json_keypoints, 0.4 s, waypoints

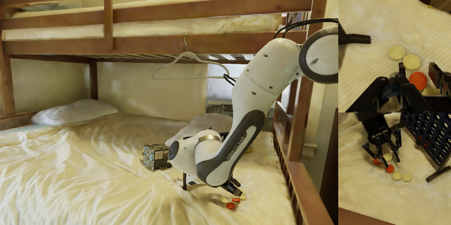R 540 -122 120, -28 -75 -60, -94 34 1, 41. Camera 189 596 572, 71 -68 -19, -69 -72 4
{"arm": {"points": [573.7, -32.0, 191.3, 568.6, -132.6, 119.3, 511.5, -112.0, 120.2]}}

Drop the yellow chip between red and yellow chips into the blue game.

{"arm": {"points": [561.0, -62.3, 160.8, 556.1, -163.3, 89.5, 499.3, -142.6, 89.7]}}
